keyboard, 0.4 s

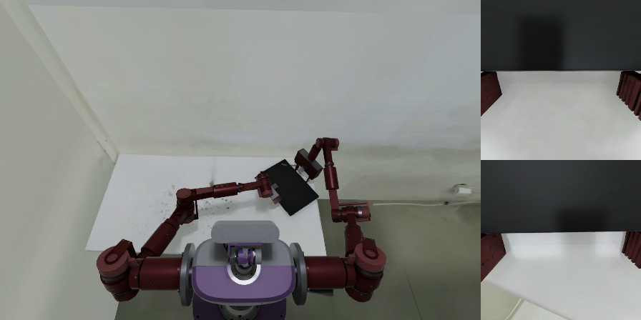R 388 1268 757, -9 100 -5, -55 -1 84, 92. L 192 1268 624, 26 95 17, 55 0 -84, 92. Camera 1283, 1 83 56, 100 -1 0

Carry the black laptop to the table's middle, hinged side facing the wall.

R> a1 r7 s1 L> a1 r5
